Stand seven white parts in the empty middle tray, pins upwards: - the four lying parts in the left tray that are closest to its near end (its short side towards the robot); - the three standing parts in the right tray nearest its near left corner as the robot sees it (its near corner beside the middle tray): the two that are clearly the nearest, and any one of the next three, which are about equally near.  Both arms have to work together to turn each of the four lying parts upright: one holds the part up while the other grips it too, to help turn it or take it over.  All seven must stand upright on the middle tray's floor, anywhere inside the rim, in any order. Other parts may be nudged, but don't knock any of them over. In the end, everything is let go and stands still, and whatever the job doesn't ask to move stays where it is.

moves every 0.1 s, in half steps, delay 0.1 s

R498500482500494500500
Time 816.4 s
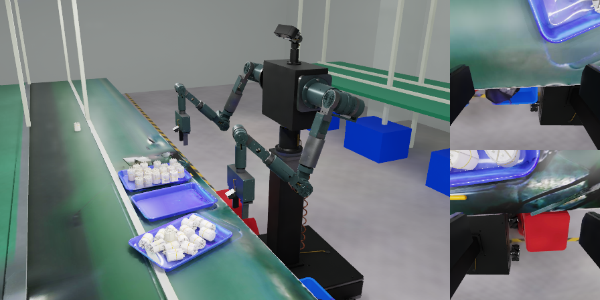C520 R444682787501600500465501594080e499664816 L515682590501600501464499593080e576665608

R500502464500488500500
R496500435500476500500
R495500409500466500500
R493500385500460500500
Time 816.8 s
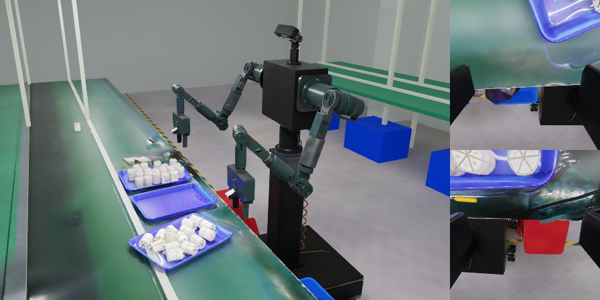C520 R443682777501600501454500589080e497663812 L515682590501600501464499593080e576665608

R492500371498456499500
R492504369498456499500
R493508368499454502500
R494514381500458500500
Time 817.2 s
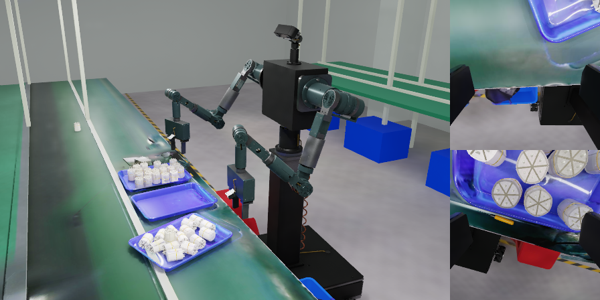C520 R440683751500600500429500570080e492657800 L515682590501600501464499593080e576665608

R496518399500466500500
R501522428500476500500
R502524454499484497500
R503520475499490497500
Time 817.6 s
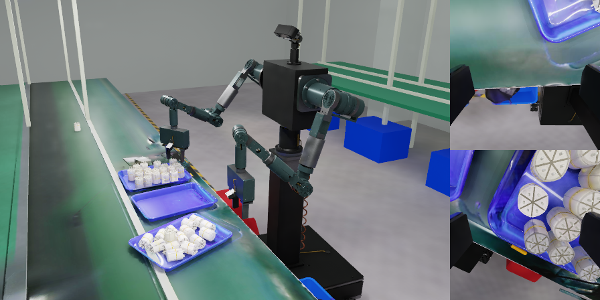C520 R439687733500600500415500553080e490651790 L515682590501600501464499593080e576665608

R505516491
R505510498
R505506498
R503504497
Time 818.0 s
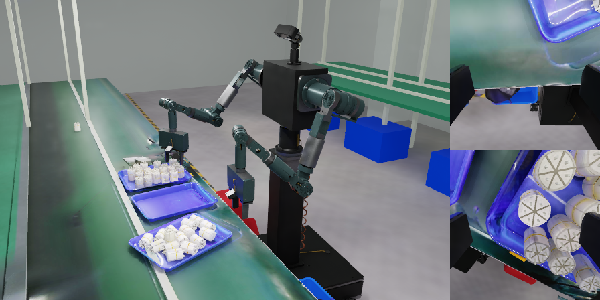C520 R438689731500600500414500551080e490651789 L515682590501600501464499593080e576665608

R503502497
R505500498
R506500496
R503502497
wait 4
R494510504500498500477
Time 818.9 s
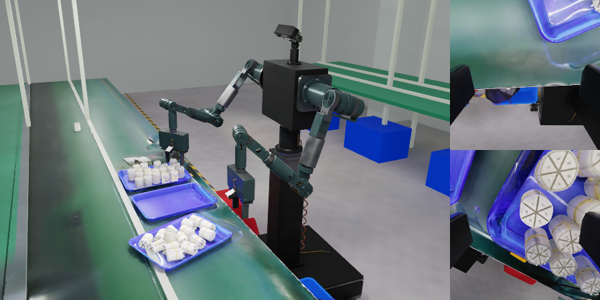C520 R438690731500600500414500551080e490651789 L515682590501600501464499593080e576665608

R490522511499496502477
R489540513500496500492
R491554512
R498556506
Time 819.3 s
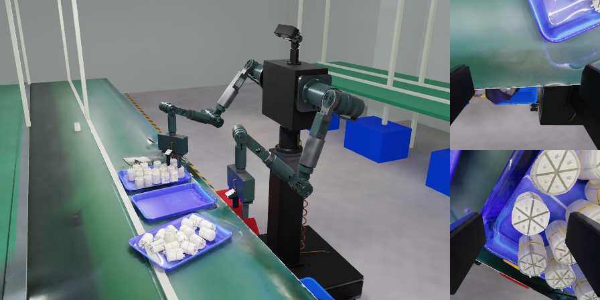C520 R436697732500600500412500548059e491653791 L515682590501600501464499593080e576665608

R501558503
R502544501
R502530501
R500516500
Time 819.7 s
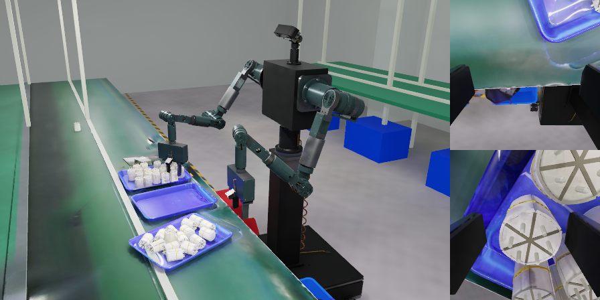C520 R436706732500600500412500548059e493655792 L515682590501600501464499593080e576665608

R501506503
R500502500500498500470
R500502500500498500470
R500500500500500500490
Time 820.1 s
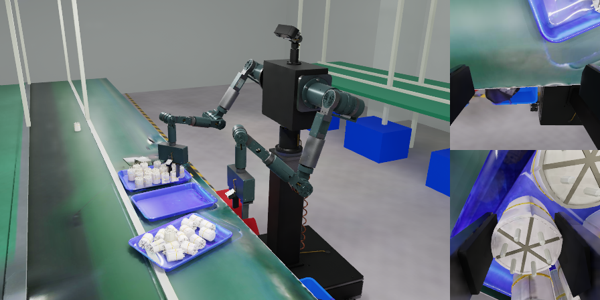C520 R436707733500600500412500548038e494655792 L515682590501600501464499593080e576665608

R500500500500500500493
R500484500500500500493
R500468500500500500493
R510448484
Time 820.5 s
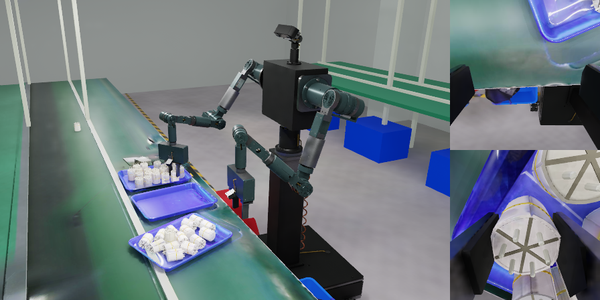C520 R437706733501600500412500547036e493655792 L515682590501600501464499593080e576665608

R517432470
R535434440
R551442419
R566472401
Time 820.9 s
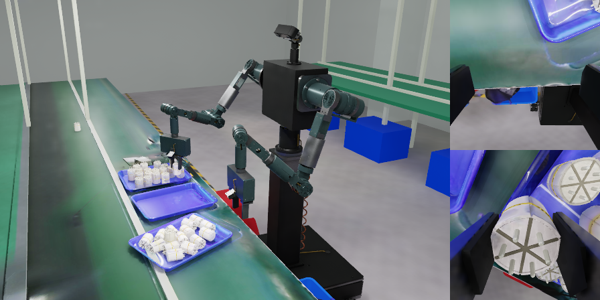C520 R442693725500600501412500548035e493651785 L515682590501600501464499593080e576665608

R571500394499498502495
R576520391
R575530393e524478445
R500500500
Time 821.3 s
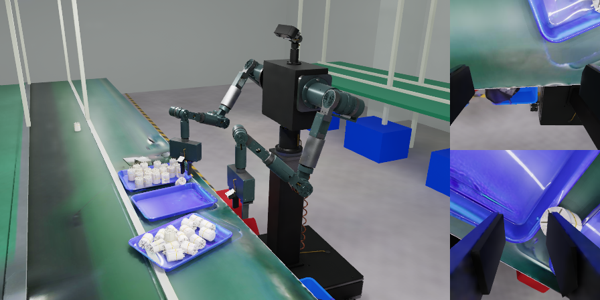C520 R457694703499600500412499548030e499648772 L515682590501600501464499593080e576665608

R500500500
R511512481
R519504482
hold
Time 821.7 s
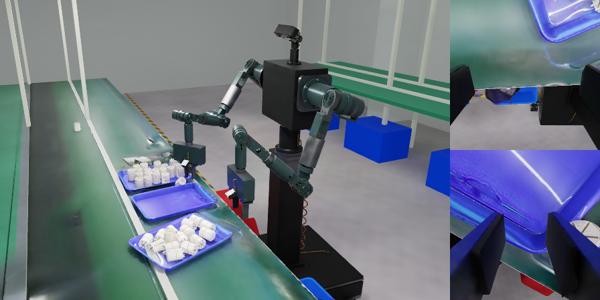C520 R460695699500600500412500547030e499647770 L515682590501600501464499593080e576665608

hold
hold
R495502507504488501528
R491504512507476505528
R483506524514454507509
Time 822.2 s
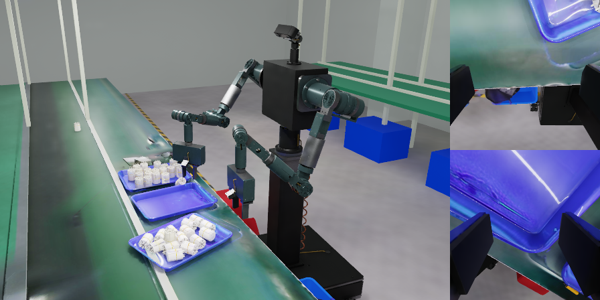C520 R459695700498600502409498541053e498646771 L515682590501600501464499593080e576665608

R476508532521436508500e456474520
R469508538526426505500e451466518
R465508543530420505500
R469506538529424502500
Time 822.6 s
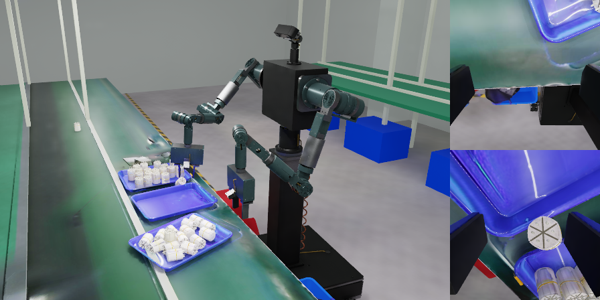C520 R453697708489598517402492483058e490641774 L515682590501600501464499593080e576665608

R472506535528432500500
R480504525522452497500
R485502518516470497500
R493500508509484499500
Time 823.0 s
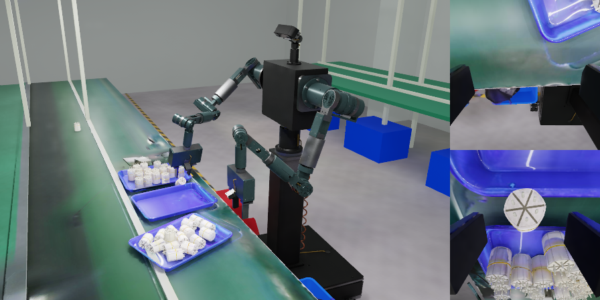C520 R448698714482594528416499446058e486637775 L515682590501600501464499593080e576665608

hold
hold
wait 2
R500508500501504503500
R499516502503506503500
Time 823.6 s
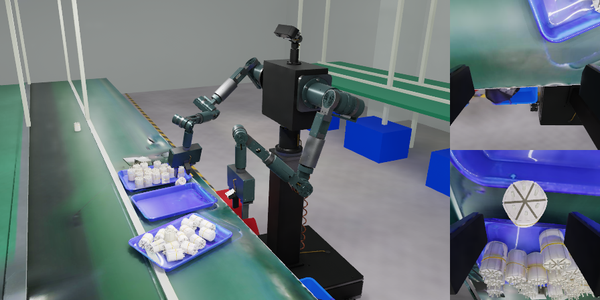C520 R448698714481594529416500445058e486636775 L515682590501600501464499593080e576665608

R498528506504506501500
R497536509502506501500
R496536511
R493536512
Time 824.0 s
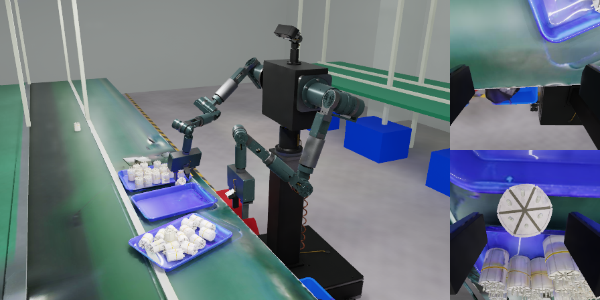C520 R447704715481593531414500449058e487637774 L515682590501600501464499593080e576665608

R494528511
R497520508
R499510504
R499504502
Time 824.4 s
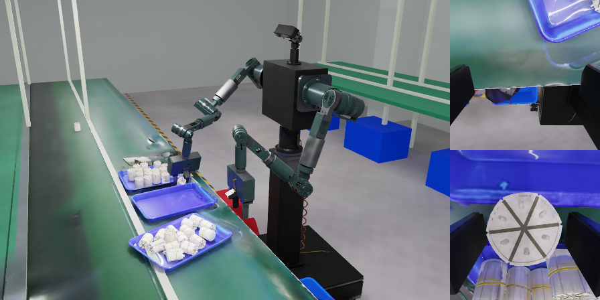C520 R446709717481593531414500449058e488638775 L515682590501600501464499593080e576665608

R499502502500500500471
R499502502500500500471
R500502500500500500489
R500500500500500500491
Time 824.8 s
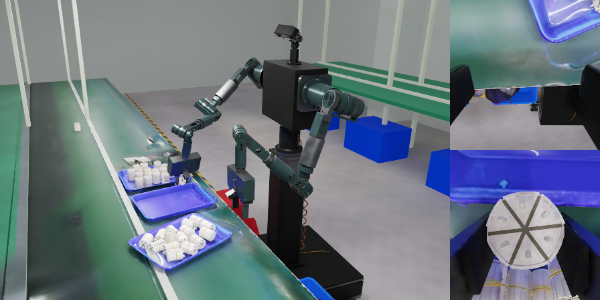C520 R446710717481593531414500449038e487638775 L515682590501600501464499593080e576665608

R500498500500500500491
R501498498500500500491
R505490493
R508482490e491486495
R507476486e492482493
R505472485
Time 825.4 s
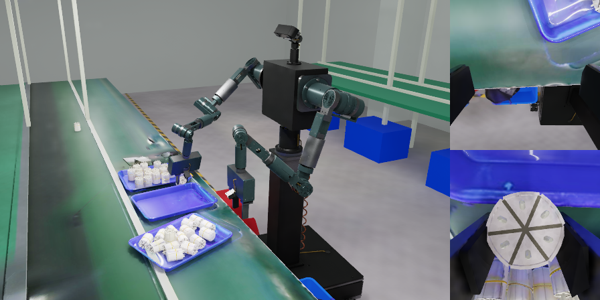C520 R447707716481593532414500449038e487637774 L515682590501600501464499593080e576665608

R507462486497502501490
R507454486495504502490
R516456474480514503490
R523460466464526504490
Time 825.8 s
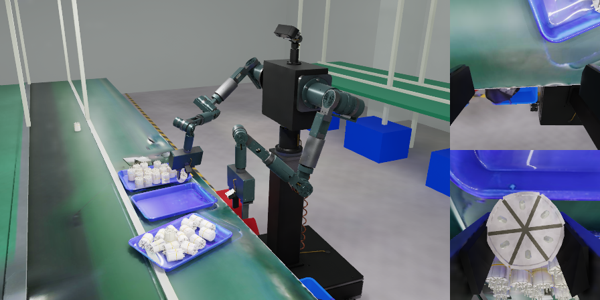C520 R449699712481594528413496452038e487636774 L515682590501600501464499593080e576665608

R531480456452536502490
R538498448443544498490
R541512445441548493490
R545520442438550488490
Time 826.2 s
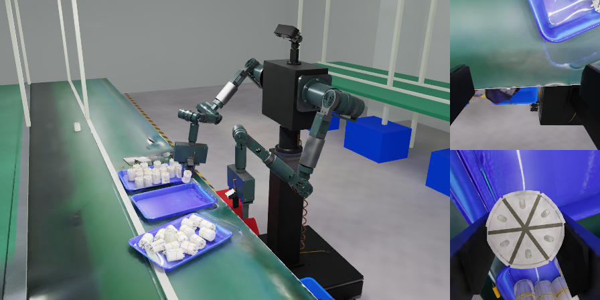C520 R456695701483599496403483483038e490647783 L515682590501600501464499593080e576665608

R544526450447544483490
R540528455452538480490
R526522469465528485490
R519516482478518490490
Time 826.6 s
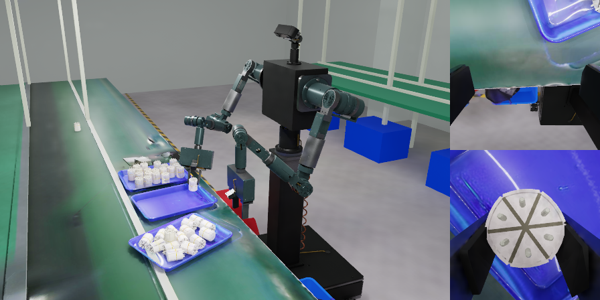C520 R465700689488592462402495519038e503661791 L515682590501600501464499593080e576665608

R512510491489508494490
hold
hold
hold
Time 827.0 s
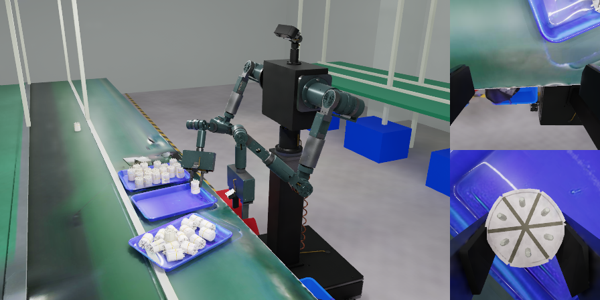C520 R467701687489589456403500525038e508664794 L515682590501600501464499593080e576665608

hold
R500506500
R500514500
R500522500
R500530500
R502526501
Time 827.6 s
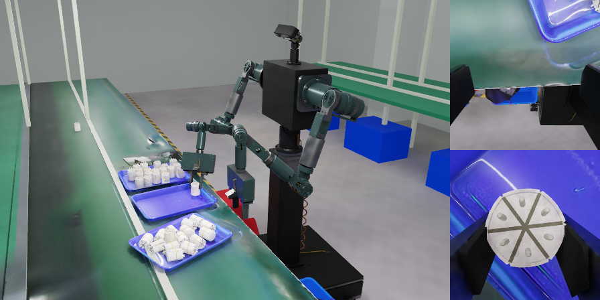C520 R466705687489589455403500525038e508665794 L515682590501600501464499593080e576665608

R502518501
R499510502
R499506502
R500502500500500500520
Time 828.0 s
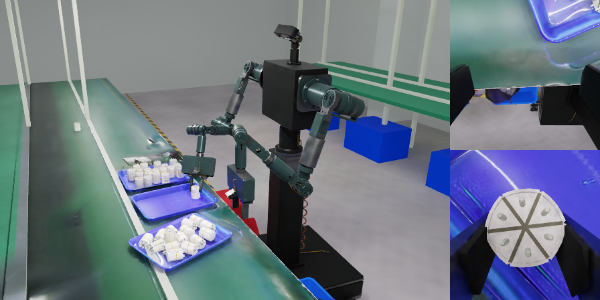C520 R467708687489589455403500525038e509665795 L515682590501600501464499593080e576665608

R502502501500500500520
R500492500500500500508
R500482500
R500456500
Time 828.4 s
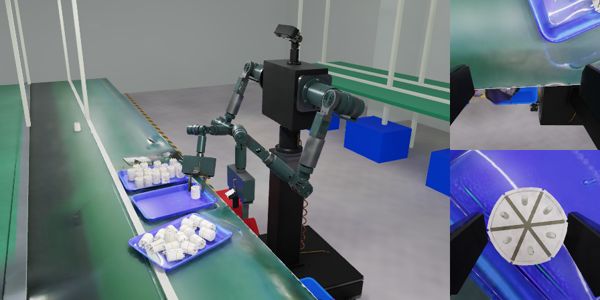C520 R467708687489589456403500525057e509665795 L515682590501600501464499593080e576665608

R500434500
R486420510503510497500
R473418520505518491500
R449428541509534482500
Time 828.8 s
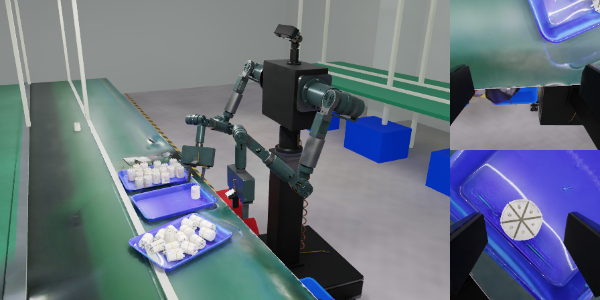C520 R465694690489590459404502530057e505662792 L515682590501600501464499593080e576665608

R431444560515548476500
R416470574520560473500
R409490582522568474500
R408504583523570477500
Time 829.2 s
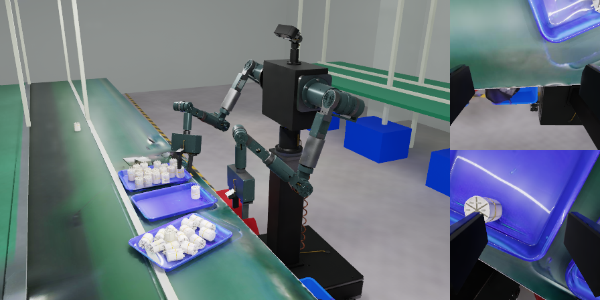C520 R450685704493596474425512565057e498655785 L515682590501600501464499593080e576665608

R409516582524568481500
R419524575522560487500
R429528566521554490500
R455532543515536495500
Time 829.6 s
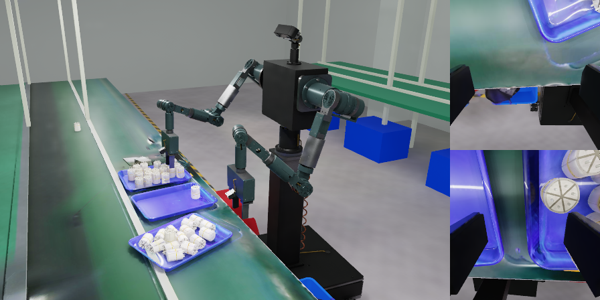C520 R432689721498600494466505594057e490648782 L515682590501600501464499593080e576665608

R475532523508520496500
R490524511503510497500
R497514503
R498506499
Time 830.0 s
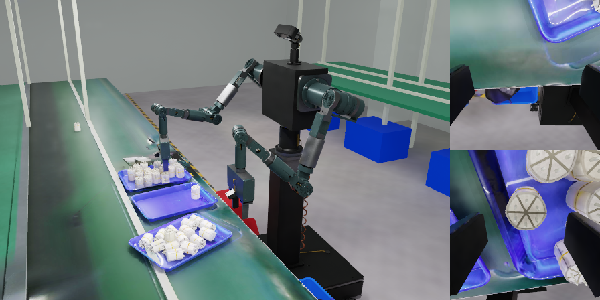C520 R427695727500600500480500598057e488645781 L515682590501600501464499593080e576665608

R500502500
Re494500511
Re494500511
hold
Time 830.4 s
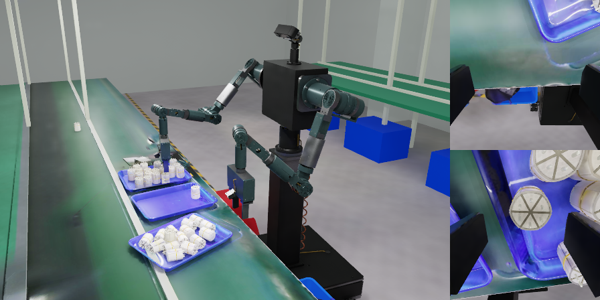C520 R427696726501600500480501598057e488645782 L515682590501600501464499593080e576665608

hold
hold
hold
R498514499
R497526501
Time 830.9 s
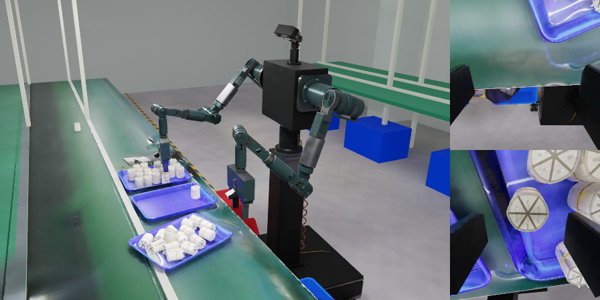C520 R427696726500600500480500598057e488645782 L515682590501600501464499593080e576665608

R497540501
R497550501
R501544503
R502534501
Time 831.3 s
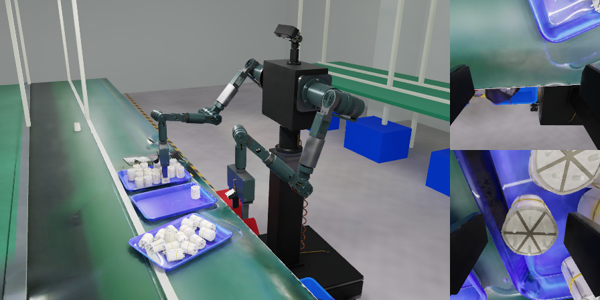C520 R426704726500600499481501598057e488646782 L515682590501600501464499593080e576665608

R502518501
R502506501
R500502500500498500471
R500502500500498500471
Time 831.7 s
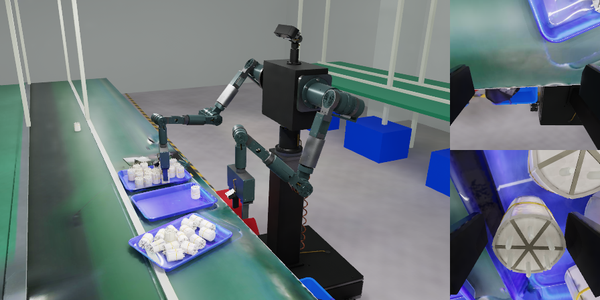C520 R426707726500600500480500598048e489647783 L515682590501600501464499593080e576665608

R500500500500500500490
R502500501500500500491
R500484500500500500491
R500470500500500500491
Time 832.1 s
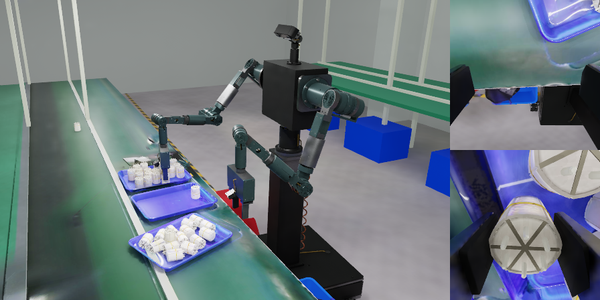C520 R426707726500600500480500598038e489647782 L515682590501600501464499593080e576665608

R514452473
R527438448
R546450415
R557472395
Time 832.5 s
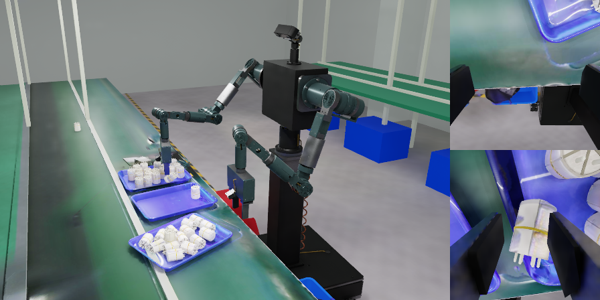C520 R430698720500600500480500598031e489644778 L515682590501600501464499593080e576665608

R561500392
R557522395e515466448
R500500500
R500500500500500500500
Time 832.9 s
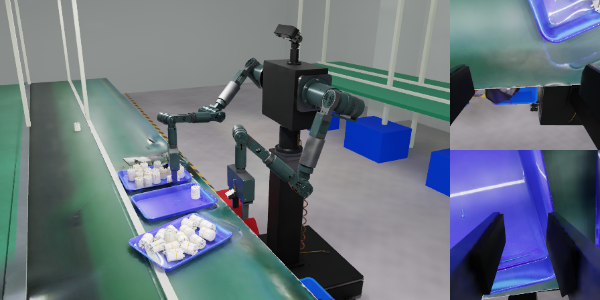C520 R441697701500600500480501598030e493638766 L515682590501600501464499593080e576665608

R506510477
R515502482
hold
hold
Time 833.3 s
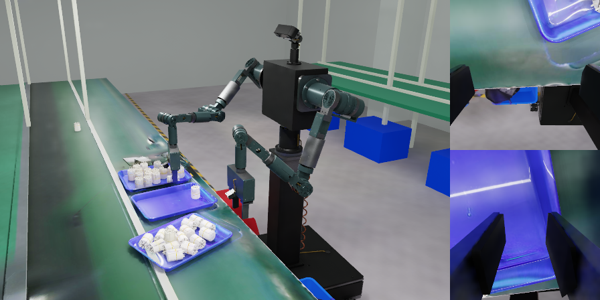C520 R442698698500600499480501598030e492638767 L515682590501600501464499593080e576665608

hold
R492498527
R483498551
R471500585502502501500
R463500614502504501500
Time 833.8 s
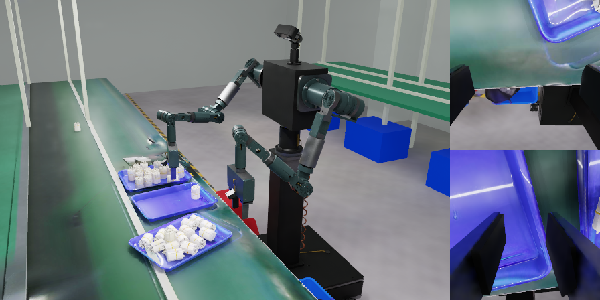C520 R439697706500600499481501598030e491641772 L515682590501600501464499593080e576665608

R463506612e480538584
R466508600502504501500e485530577
R479516565
R490520526
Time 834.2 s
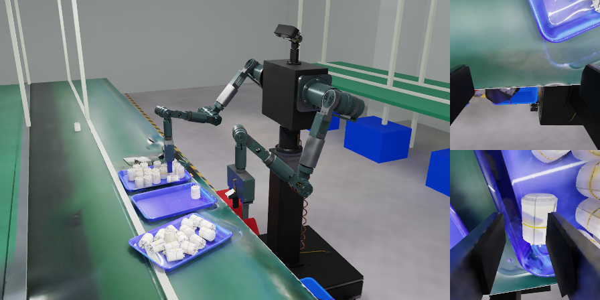C520 R431699730500600501484499599030e488648787 L515682590501600501464499593080e576665608

R499520508
R502516501
R502510501500500500528
R502506501500500500528
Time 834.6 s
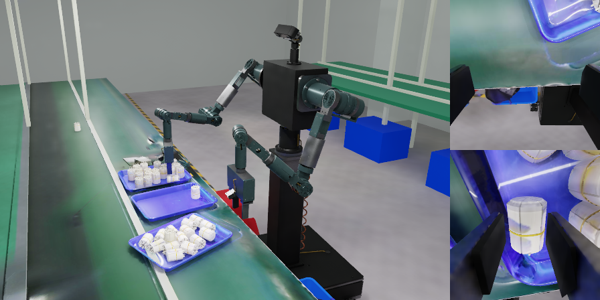C520 R431702730500600500483500599039e489649789 L515682590501600501464499593080e576665608

R500502500500500500509
hold
hold
hold
R499508502500500500488 L495490509501500503500
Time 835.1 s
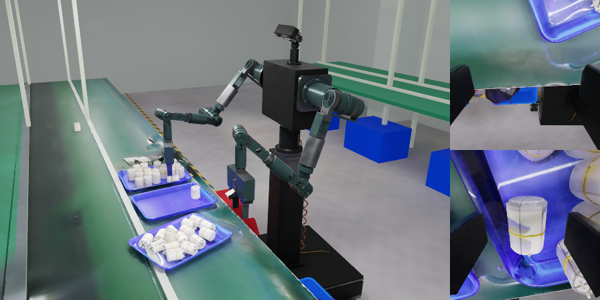C520 R431702730500600500483500599057e489650789 L515682590501600501464499593080e575665608

R499514504498500499488 L492480516503498503500
R501524504498500499495 L481472534504496508500
R501532504 L472466547505496510500
R501536503 L463476565508494514500
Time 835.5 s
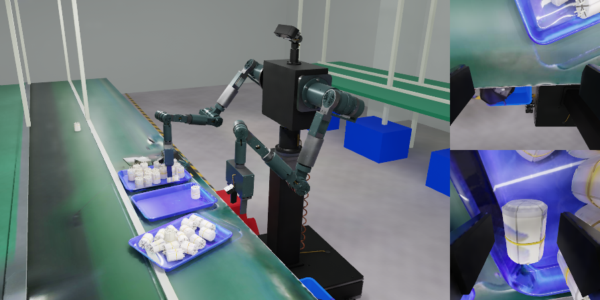C520 R431706730500600500484500599046e490651790 L513678595497600503462496592080e573665611

R501538503 L455488577511492517500
R502528501 L450496590513492517500
R502518501 L450498597512492519500
R500510500 L446500608516492521500
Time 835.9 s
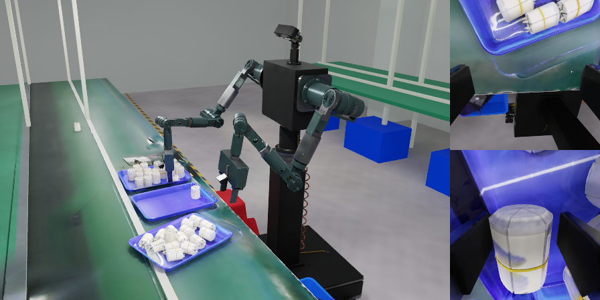C520 R431712731500600499484501599046e491652791 L502675612484598510457484589080e569666622

L443502611516490521500
R500502500500498500482 L441500615516490521500e519514528
R500502500500500500482 L440500619518490521500e526514511
R500500500500500500491 L442502613518492521500
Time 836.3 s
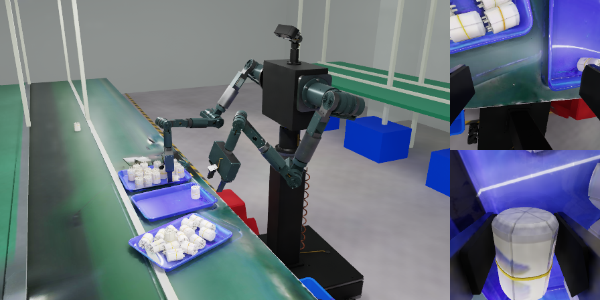C520 R431713731500600499483500599037e491652791 L489674637466592520455465582080e572668634

R500500500500500500492 L442502617520492520500
R500502500500500500492 L444502614518492519500e520510520
L445502610518492519500e519510501
L451504599515492516500
